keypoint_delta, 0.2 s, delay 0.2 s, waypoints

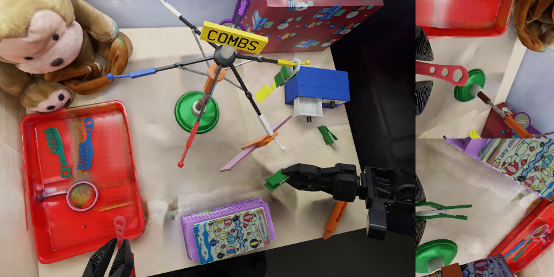R 322 599 18, -80 59 14, -37 -66 65, 19. L -91 511 -122, 25 49 83, 88 -47 1, 22. Camera 731, 17 97 18, 99 -17 0

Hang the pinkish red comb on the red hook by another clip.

R433492465467448510481464470 L575553487511522478549486494
